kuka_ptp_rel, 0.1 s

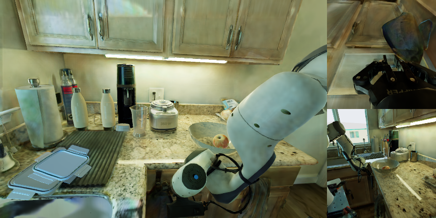R joints 67 71 -27 -93 -48 168 125, 509 406 -142, 54 -17 -82, 31 95 1, 22. Camera 89 679 439, 86 -39 -32, -40 -92 5

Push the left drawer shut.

PTP_REL {A1 1.84, A2 -2.30, A3 -0.28, A4 -2.64, A5 -0.01, A6 -0.38, A7 0.52}
GRIP(22.1)
